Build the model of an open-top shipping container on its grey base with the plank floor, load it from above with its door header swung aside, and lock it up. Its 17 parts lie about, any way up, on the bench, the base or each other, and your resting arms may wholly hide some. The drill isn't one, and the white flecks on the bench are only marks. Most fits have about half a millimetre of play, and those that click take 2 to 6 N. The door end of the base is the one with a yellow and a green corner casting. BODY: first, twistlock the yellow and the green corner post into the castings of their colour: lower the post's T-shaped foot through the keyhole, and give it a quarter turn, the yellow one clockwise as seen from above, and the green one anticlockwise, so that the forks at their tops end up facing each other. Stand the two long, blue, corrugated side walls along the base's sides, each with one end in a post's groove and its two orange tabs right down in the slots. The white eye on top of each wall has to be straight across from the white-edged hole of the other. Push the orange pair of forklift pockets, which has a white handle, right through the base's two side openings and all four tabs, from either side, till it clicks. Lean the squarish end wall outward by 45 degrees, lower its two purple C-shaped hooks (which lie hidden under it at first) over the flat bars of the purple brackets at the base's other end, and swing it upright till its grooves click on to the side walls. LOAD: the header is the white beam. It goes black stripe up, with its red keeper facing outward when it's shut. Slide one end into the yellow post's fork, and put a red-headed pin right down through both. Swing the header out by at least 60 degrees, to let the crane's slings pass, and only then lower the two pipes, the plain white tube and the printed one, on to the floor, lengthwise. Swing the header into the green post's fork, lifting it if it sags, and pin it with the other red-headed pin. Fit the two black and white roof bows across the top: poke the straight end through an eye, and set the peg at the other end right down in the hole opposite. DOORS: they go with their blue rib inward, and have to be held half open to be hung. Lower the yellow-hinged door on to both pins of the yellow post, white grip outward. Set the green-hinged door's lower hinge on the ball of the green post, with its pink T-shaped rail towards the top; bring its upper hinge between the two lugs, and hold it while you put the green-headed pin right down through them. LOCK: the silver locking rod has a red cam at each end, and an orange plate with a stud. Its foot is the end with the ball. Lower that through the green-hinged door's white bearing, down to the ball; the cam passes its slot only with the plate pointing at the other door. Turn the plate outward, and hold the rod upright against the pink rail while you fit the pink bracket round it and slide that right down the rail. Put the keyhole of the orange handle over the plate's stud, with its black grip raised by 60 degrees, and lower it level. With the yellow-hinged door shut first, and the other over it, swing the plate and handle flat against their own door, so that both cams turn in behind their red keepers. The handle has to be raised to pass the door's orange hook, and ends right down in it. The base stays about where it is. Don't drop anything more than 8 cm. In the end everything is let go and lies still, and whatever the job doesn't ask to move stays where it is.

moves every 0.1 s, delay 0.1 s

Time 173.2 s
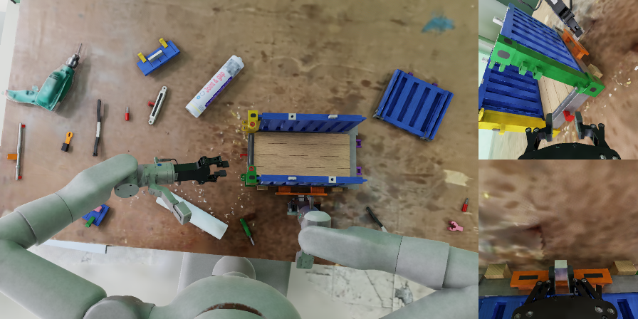C583 R547779252503596527400503500016e615678216 L495763274593533512480579442031e384694228

R499502503
R499501505
R500500500
R500500500500500500490
hold
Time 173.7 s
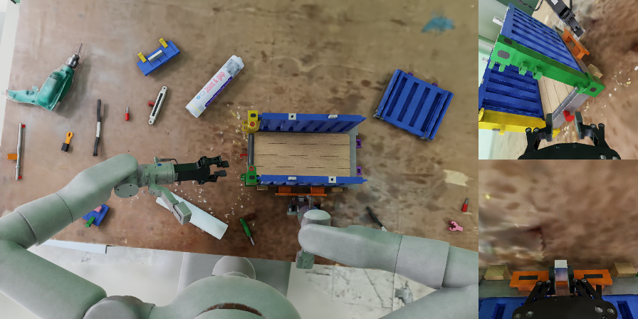C583 R547779252503597525400503500016e614678216 L495763274593533512480579442031e384694228

hold
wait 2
R500500498
R500500496
R500500496
R499499496
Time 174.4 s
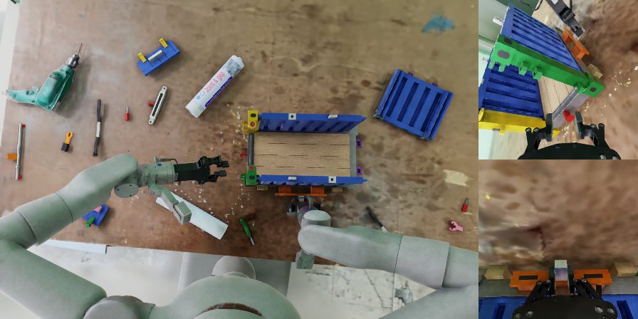C583 R547779252503597526400503500016e614678216 L495763274593533512480579442031e384694228

R499500497
R499500497
R500500498
R500500498
R500500498
R499500498
R499500498
hold
R499500497501500500490
R499500496502500500490
R499500499
R499501501
